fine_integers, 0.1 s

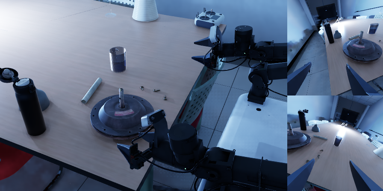R 264 -262 177, 97 22 -13, 24 -94 25, 87. L 254 282 159, 97 -14 -21, -19 -94 -27, 87. Camera -35 769 734, 37 -71 -60, -89 -46 0
26416,-26226,17738,22867,5465,20529,8680,25373,28199,15871,-23336,4952,-19136,8680

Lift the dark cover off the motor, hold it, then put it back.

29332,-22043,20235,19832,11416,19549,8680,28021,25631,17360,-20601,11484,-17671,8680
